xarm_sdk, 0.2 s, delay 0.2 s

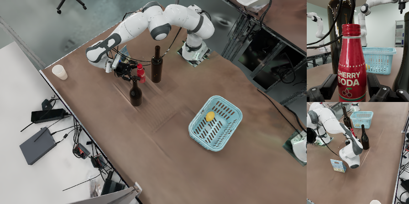R 490 -22 204, -49 87 -3, 87 49 -2, 54. Camera 867 509 1268, -26 -29 -92, -74 67 0
arm.set_servo_cartesian([490.3, -22.3, 204.5, -146.8, -87.7, 86.1])
arm.set_gripper_position(710)

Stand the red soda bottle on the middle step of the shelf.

arm.set_servo_cartesian([495.9, -23.7, 194.1, -196.6, -87.0, 137.7])
arm.set_gripper_position(179)
